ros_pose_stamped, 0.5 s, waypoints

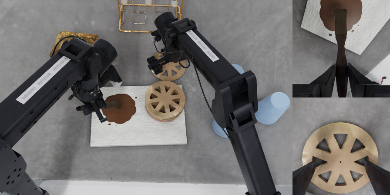R 474 -60 13, 12 7 -99, 50 -86 0, 81. L 267 173 137, -9 13 -99, -86 -51 1, 20. Camera 3 2 856, 38 2 -93, 2 -100 -1
right_pose: {position: {x: 0.4744, y: -0.0600, z: 0.0127}, orientation: {x: -0.963, y: -0.260, z: -0.069, w: 0.018}}
right_gripper: {position: 0.0811}
left_pose: {position: {x: 0.2667, y: 0.1732, z: 0.1370}, orientation: {x: -0.867, y: 0.491, z: 0.070, w: 0.033}}
left_gripper: {position: 0.0200}

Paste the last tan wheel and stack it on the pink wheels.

right_pose: {position: {x: 0.4697, y: -0.0640, z: 0.0132}, orientation: {x: -0.963, y: -0.261, z: -0.060, w: 0.017}}
left_pose: {position: {x: 0.2666, y: 0.1732, z: 0.1369}, orientation: {x: -0.868, y: 0.491, z: 0.069, w: 0.033}}
left_gripper: {position: 0.0009}
